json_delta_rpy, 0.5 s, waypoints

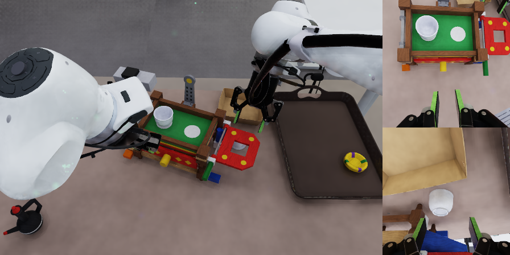R 564 -203 72, -45 23 -86, -44 -90 -1, 72. L 375 61 223, 35 -24 -91, -31 -94 13, 30. Camera 12 -52 743, 63 2 -78, 3 -100 0

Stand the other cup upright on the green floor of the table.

{"right": {"position": {"x": 6.8, "y": 11.2, "z": -21.5}, "rotation": {"roll": -0.3, "pitch": -0.1, "yaw": -1.4}, "grip": 0.82}, "left": {"position": {"x": 0.1, "y": 0.0, "z": -0.1}, "grip": 0.35}}
